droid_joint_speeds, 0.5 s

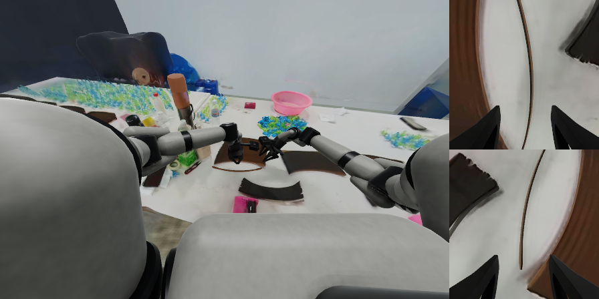R joints -26 39 -29 -85 -8 -5 -81, 518 -135 102, -16 56 -81, 96 27 0, 42. L joints -49 22 -66 -90 -8 47 -59, 506 -2 103, 1 -19 -98, -100 8 -2, 43. Torso joints 640. Base. Camera 63 61 632, 70 1 -72, 0 -100 -1

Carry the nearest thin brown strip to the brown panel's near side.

[0.00, 0.01, 0.00, 0.00, 0.00, 0.01, 0.01, 0.51, 0.00, 0.00, -0.01, 0.00, 0.01, 0.01, -0.01, 0.51, 0.000, 0.000, 0.000, 0.000]
